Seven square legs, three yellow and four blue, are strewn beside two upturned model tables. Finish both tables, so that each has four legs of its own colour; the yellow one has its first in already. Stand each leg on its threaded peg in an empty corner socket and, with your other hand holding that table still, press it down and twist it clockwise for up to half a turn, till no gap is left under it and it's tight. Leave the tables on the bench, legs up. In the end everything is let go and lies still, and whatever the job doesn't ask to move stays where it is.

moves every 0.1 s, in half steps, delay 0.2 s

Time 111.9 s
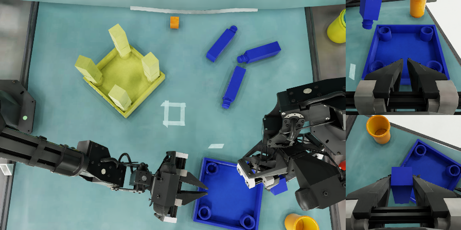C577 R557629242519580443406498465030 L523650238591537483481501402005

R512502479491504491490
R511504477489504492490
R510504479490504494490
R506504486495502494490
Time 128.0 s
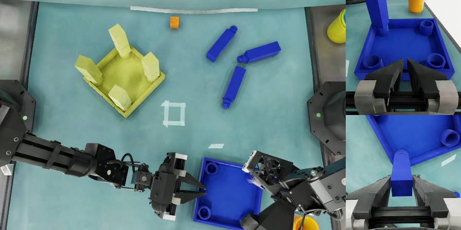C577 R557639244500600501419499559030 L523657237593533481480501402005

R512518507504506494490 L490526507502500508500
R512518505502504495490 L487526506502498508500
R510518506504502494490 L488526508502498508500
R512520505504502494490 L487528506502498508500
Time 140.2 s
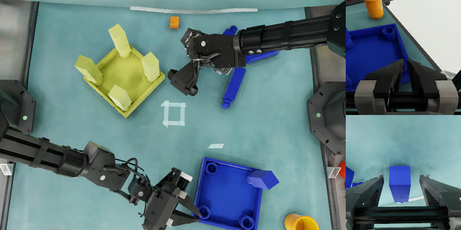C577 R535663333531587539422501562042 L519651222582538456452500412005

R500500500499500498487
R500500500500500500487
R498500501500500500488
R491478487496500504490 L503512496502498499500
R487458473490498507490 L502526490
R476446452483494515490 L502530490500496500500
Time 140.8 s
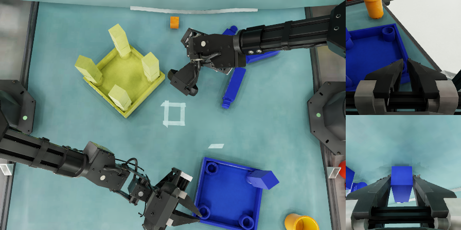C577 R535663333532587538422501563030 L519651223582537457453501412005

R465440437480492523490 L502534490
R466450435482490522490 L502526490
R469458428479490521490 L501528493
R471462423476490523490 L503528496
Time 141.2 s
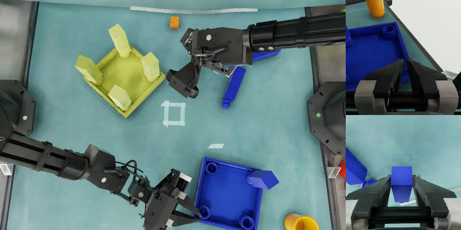C577 R531655323523594527420501561030 L519654222583536458455501411005

R474466430479490521490 L502530495
R474464430479490521490 L497532495
R475464421477488520490 L495532498
R477466427478490520490 L495530498
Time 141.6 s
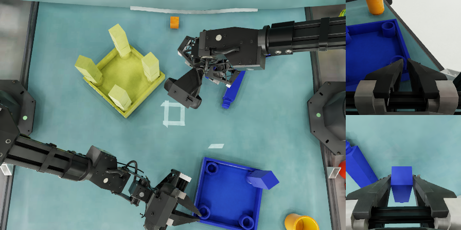C577 R528652313513598517418500558030 L519656222583536458455500411005

R478466424477490520490 L493534499
R480466418475490521490 L489538501
R482468427478490520490 L491534500
R482466422477490520490 L489536501504500504500
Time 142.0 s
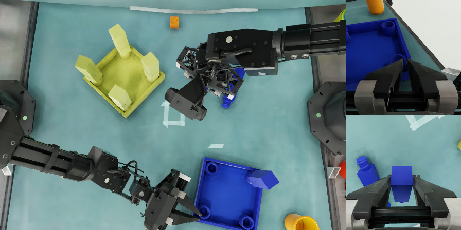C577 R525648301502600503416500554030 L519657222584534458455500411005

R483464417474490520490 L489536501505500506500
R486466422476492519490 L489536501505500506500
R487464419476492519490 L489536501504502507500
R490462416474490520490 L490536503504502507500
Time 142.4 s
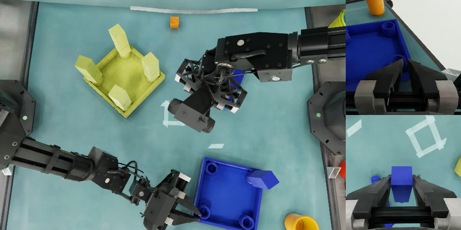C577 R523643287492599487413499549030 L520657222584533458455501411005

R490462420476490519490 L490534503504500507500
R493460419476490519490 L490532503504500507500
R496460415473492518490 L489534501504500507500
R498460419473492518490 L490534503504500507500
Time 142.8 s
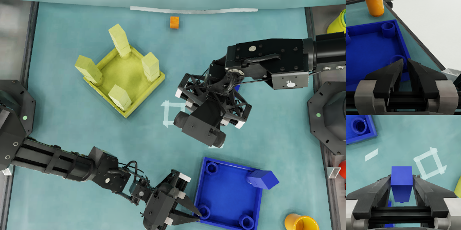C577 R522639276485595474411498546030 L520657222584533458455501411005

R502462419473494518490 L489532501504500507500
R507462414472494516490 L488534504504500509500
R509464418474494515490 L488532504504500509500
R514472424475494512490 L488532504504500509500
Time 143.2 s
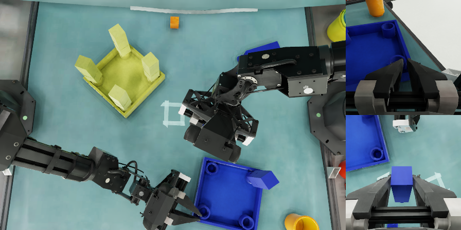C577 R522634262477588458410497542030 L520657222585533458455501411005

R515480435476496510490 L490532503504500509500
R514484442479496508490 L488532504504500509500
R512484452483498506490 L489532501504500509500
R506486466487498506490 L490532503504500509500
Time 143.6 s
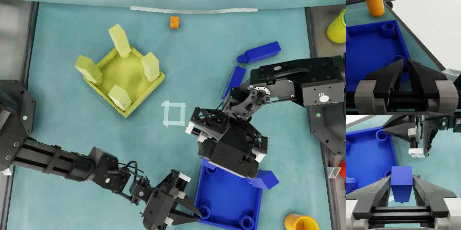C577 R525632253475581448409498541030 L520657222585533458455501411005

R506490472491498504490 L490532503504500507500
R507494474492500502490 L488534504504500509500
R509494473492500502490 L490532503504500509500
R507494474491498504490 L490532503504500507500
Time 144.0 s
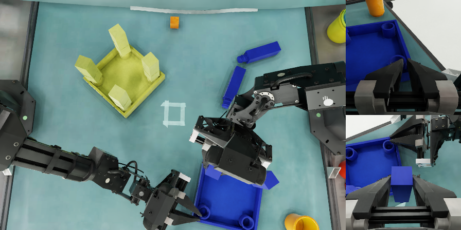C577 R526632248474578443409500541030 L520657222585533458455501411005

R507496474493498504490 L490532503504500507500
R506496477493498504490 L490532503504500509500
R506494477493498504490 L488532504504500509500
R505494482495498503490 L490532503504500509500
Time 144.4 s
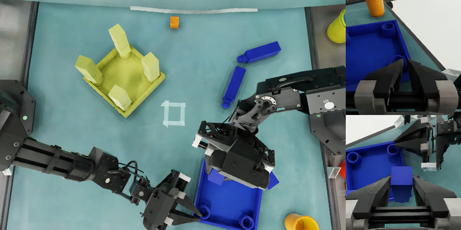C577 R528633245474576440409501540030 L520657222585533458455501411005

R502492486 L490532503504500509500
R500490491 L490532503504500507500
R500490491 L490532503504500507500
R502492490 L488534504504500509500
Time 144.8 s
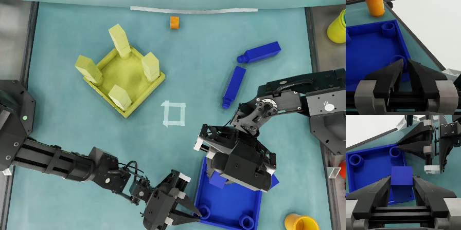C577 R528633244474576440408501540030 L520657222585533458455501411005

R500492491 L487534502504500509500
R499492494 L490532503504500509500
R500496496 L488532504504500509500
L490532503504500509500
L490532503504500509500
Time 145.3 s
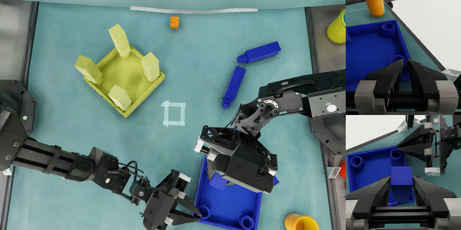C577 R528632243474575439408501540030 L520657222585533458455501411005

L487534502504500509500
L487532502504500509500
L487532502504502509500
L489532501504502507500
L488532504504500509500
R495502498 L488532504504500509500
R490504494503500501490 L488532504504500509500
R491512495 L487532502504500509500
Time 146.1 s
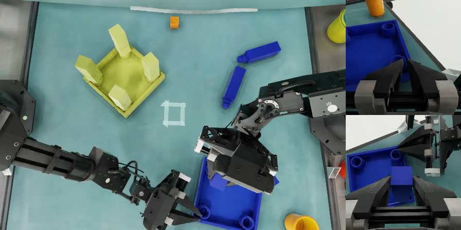C577 R528632243474575439408500540030 L520657222584533458455501411005

R492518497 L490532503504500509500
R492516502 L488532504504500509500
R494518501 L490532503504500507500
R496522500 L488532504504500509500
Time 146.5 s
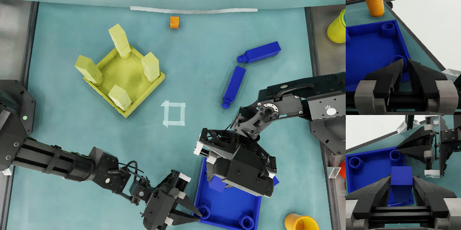C577 R527633243473575439408499539030 L520657222585533458455501411005

R498520501 L488534504504500509500
R498522496 L489532501504500507500
R498522492 L490532503504500509500
R499520494 L489532501504500509500
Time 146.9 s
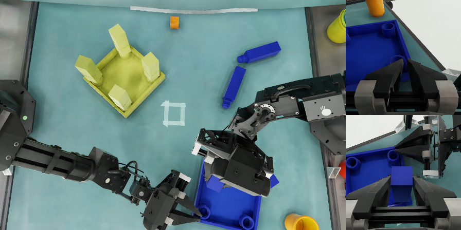C577 R526634242472575440408498540030 L520657222585533458455501411005

R501516497 L489532501504500507500
R500512500 L489532501504500507500
R503512501 L489532501504502509500
R501512502 L488534504504502509500
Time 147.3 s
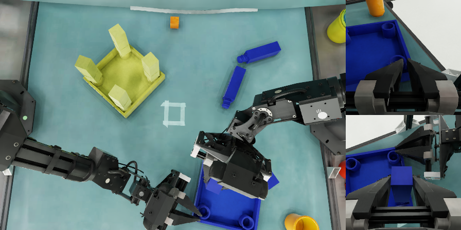C577 R526635241473575439408498539030 L520657222585533458455501411005

R501510502 L488534504504500509500
R501510502 L488532504504500509500
R500506500 L487532502504500509500
L487534502504500509500
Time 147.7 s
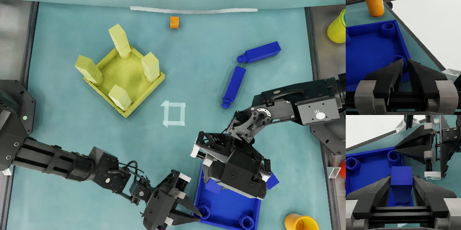C577 R526636241473575440408499540030 L520657222584533458455501411005

L487534502504500509500
L488532504504500509500
L488534504504500509500
L487534502504500509500
L488534504504500509500
R504500509489500505490 L488534504504500509500
R509498518478500511490 L488534504504500509500
R510496529470504512490 L487534502504502509500
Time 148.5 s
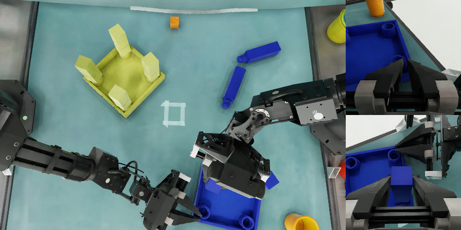C577 R527637242473573437407498538030 L520657222585533458455501411005

R510494529466504512490 L488532504504500509500
R508496521477504507490 L487532502504500509500
R507500519478504506490 L488532504504500509500
R507502519480502505490 L488534504504500509500
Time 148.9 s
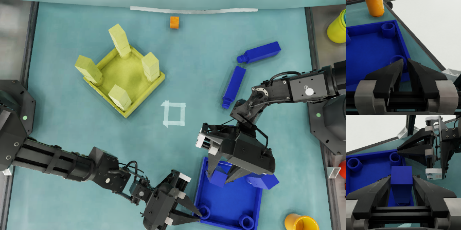C577 R529636245468560426408498538030 L520657222585533458455501411005

R508500521478504506490 L487534502504500509500
R505500515487504504490 L488534504504500509500
R503506510492504502490 L488534504504500509500
R503512505 L488534504504500509500
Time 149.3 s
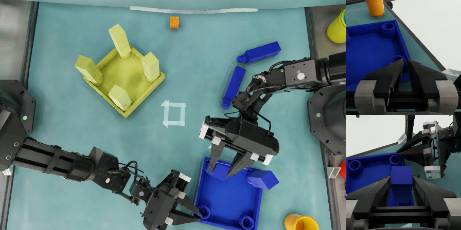C577 R529636247466552422408498539030 L520657222585533458455501411005

R503510505 L488532504504500509500
R502508504 L488534504504500509500
R502508504504500496523 L487532502504500509500
R504508504509500496523 L488534504504500509500
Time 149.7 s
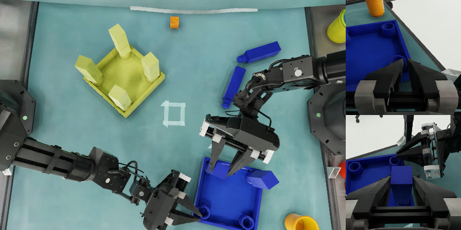C577 R529636248465550421408498540030 L520657222585533458455501411005

R504506503522500489515 L488534504504500509500
R498498501533500486500 L488534504504500509500
R496490496540498487500 L487530502504502507500
R496488496543496488500 L487532502504502509500
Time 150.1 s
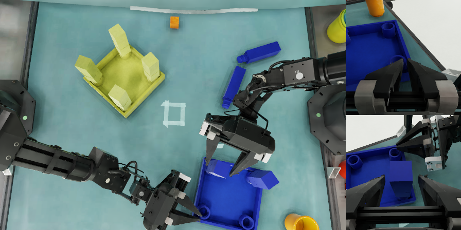C577 R530640249469562428409502541051 L520657222585533458455501411005

R497488499543496488500 L489530501504500507500
R494486501543496488500 L490530503504500507500
R494486501543494488500 L488532504504500509500
R494484501544494490500 L488534504504500509500
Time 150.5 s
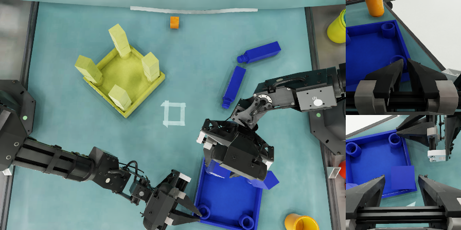C577 R530640249478582447409503542051 L520657222584533458455501411005

R495488503543494488500 L488534504504500509500
R494492501542496486500 L488534504504500509500
R493494504544496485500 L488534504504500509500
R495492503544496485500 L488534504504500509500
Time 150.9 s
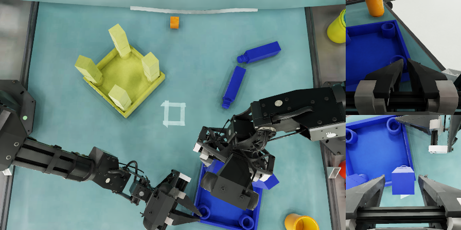C577 R530639250490596472409502541051 L520657222584533458455501411005

R495492503544496485500 L487534502504500509500
R494490501542498486500 L487534502504500509500
R493490499527498491500 L489530501504500507500
R493490499513498498500 L487534502504500509500
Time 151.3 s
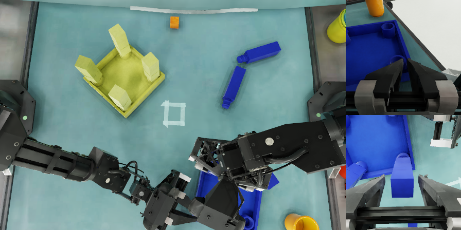C577 R531639250500600495409502541051 L520657222585533458455501411005

R492490502 L489530501504500509500
R491492500 L487534502504500509500
R493492499 L487532502504502509500
R491492500 L488532504504500509500
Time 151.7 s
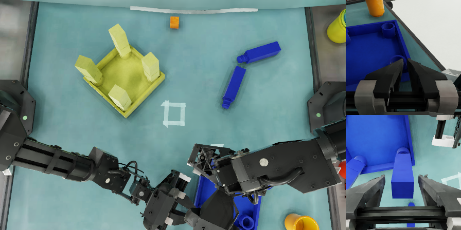C577 R531638250502600501408502540051 L520657222585533458455501411005

R495492498 L487532502504500509500
R496494500 L487532502504500509500
L488532504504500509500
R499496498 L488532504504500509500
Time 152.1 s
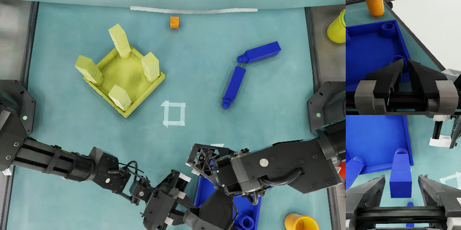C577 R530638250501600501408501540051 L520657222585533458455501411005

R499496498 L488532504504500509500
R499496498 L488532504504500509500
L488532504504500509500
L488532504504500509500
L488532504504500509500
L487532502504500509500
R500498500500500500492 L487532502504502509500
R500498500500500500492 L488532504504500509500
R500498500500500500484 L487532502504500509500
R500498500500500500484 L487532502504500509500
R500498500500500500484 L488532504504500509500
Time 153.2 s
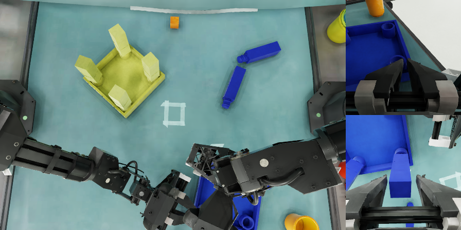C577 R530638250501600501408500540039 L520657222584533458455501411005

R500498500500500500484 L487532502504500509500
R498500501500500500484 L488532504504500509500
R498498501500500500492 L487532502504500509500
R500498500500500500492 L488532504504500509500
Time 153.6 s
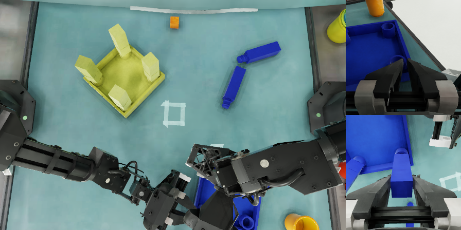C577 R530638250501600501408500540030 L520657222585533458455501411005

R501508502499500498492 L488532504504500509500
R503514501 L488532504504500509500
R505520502501500497490 L487532502504502509500
R506526504502500495490 L488532504504500509500
R509530505502500495490 L488532504504500509500
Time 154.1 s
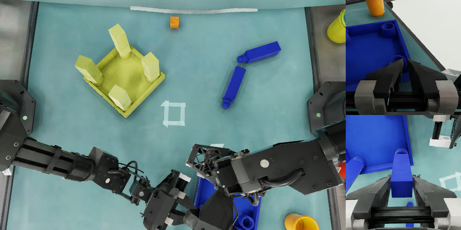C577 R530638250501600501408500540030 L520657222585533458455501411005

R509532505502500495490 L488532504504500509500
R509530505502500495490 L487532502504500509500
R509528505502500495490 L487532502504500509500
R509528505504520494490 L488532504504500509500
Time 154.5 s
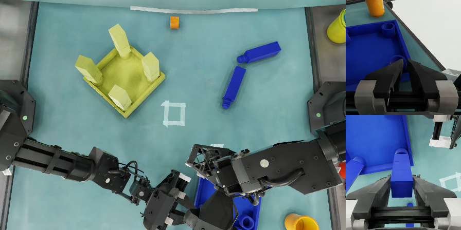C577 R530638250501600501408500540030 L520657222585533458455501411005

R507526505504538494490 L488532504504500507500
R509526505502548495490 L488532504504500509500
R509524505502550495490 L488530504504500507500
R509524505502552495490 L488532504504500509500
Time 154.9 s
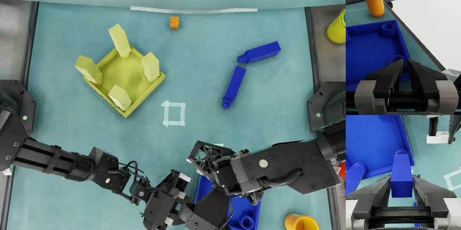C577 R530639250501600501418500557030 L520657222585533458455501411005

R509524505504552494490 L489532501504500509500
R507524505502550495490 L490532503504500507500
R507524505502550495490 L487532502504502509500
R509524505504552494490 L488532504504500509500
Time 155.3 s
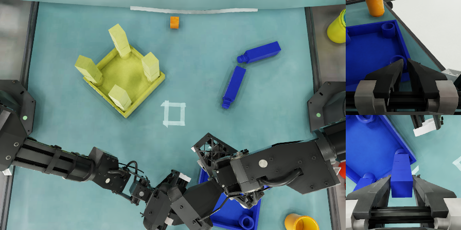C577 R530639249501600501440499580030 L520657222585533458455501411005

R506524504502552495490 L487532502504500509500
R509526505502550495490 L487532502504500509500
R507524505502552495490 L488532504504500509500
R507524505502552495490 L487532502504500509500
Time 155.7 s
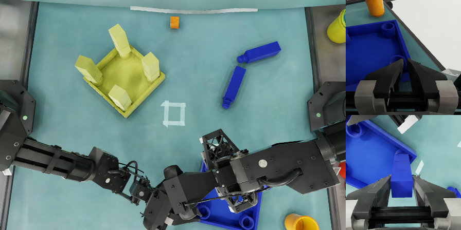C577 R530639249501600501470499595030 L520657222584533458455501411005

R507524505502552495490 L487532502504500507500
R507526505504552494490 L487532502504500509500
R507526505504552494490 L490532503504500509500
R507526505502532495490 L487532502504502509500
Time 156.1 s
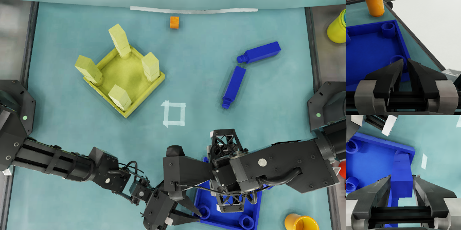C577 R529639249501600501507499600030 L520657222585533458455501411005

R507526505502512495490 L487532502504502509500
R507524505502502495490 L488534504504500509500
R507524505502502495490 L488532504504500509500
R507524505502502495490 L488530504504500507500
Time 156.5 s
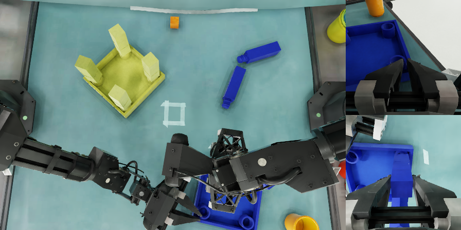C577 R529639249501600501516499599030 L520657222584533458455501411005

R508526507502502495490 L489532501504500507500
R507524505502502495490 L489530501504500507500
R507524505 L489530501504500507500
R507524505 L487534502504500509500
R507524505504500494490 L488532504504500509500
R507524505 L488532504504500509500
R507524505502500495490 L488534504504500509500
R507524505502500495490 L488534504504500509500
R505524506 L488532504504500509500
R507524505 L490530503504500507500
R507524505 L490532503504500509500
R507524505 L488534504504500509500
R507524505504500494490 L488532504504500509500
R509526505502512495490 L488532504504500509500
R511530504502524495490 L488532504504500509500
R510528506504536494490 L488534504504500509500
R509528505504540494490 L488534504504500509500
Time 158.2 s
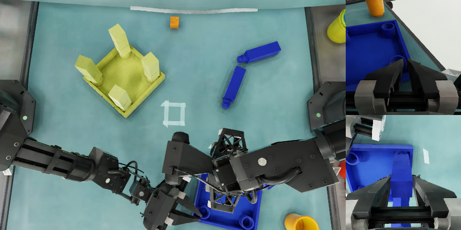C577 R529639249501600501527499596030 L520657222585533458455501411005

R511528504504542494490 L488532504504500509500
R509526505504542496490 L488534504504500509500
R510528506504544494490 L488530504504500507500
R510528506504542494490 L488534504504500509500
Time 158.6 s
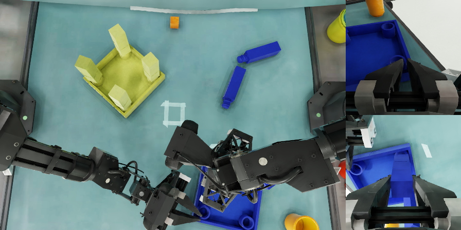C577 R529639249501600501552499585030 L520657222585533458455501411005

R510528506504526494490 L488534504504500509500
R510528506504510494490 L488534504504500509500
R509526505502500495490 L488534504504500509500
R510526506504498494490 L488532504504500509500
